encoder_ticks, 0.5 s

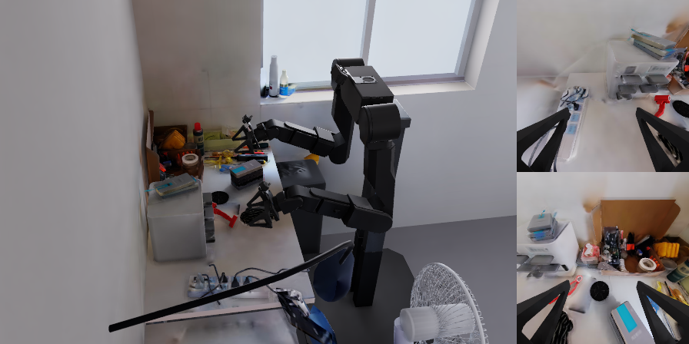R joints 0 4 0 -113 -5 0 46, 450 -211 262, 92 3 -38, 3 -100 -1, 99. L joints -4 -5 3 114 8 -2 -45, 429 226 240, 91 -4 -41, -3 -100 3, 99. Camera 551 1565 1337, -9 -82 -56, -99 11 0
2043,2092,2050,761,1994,2050,2573,99,2004,1987,2082,3344,2142,2031,1541,99

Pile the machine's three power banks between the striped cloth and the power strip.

1834,2022,2158,870,2016,2081,2746,99,1856,1889,2188,3450,2267,2001,1467,99
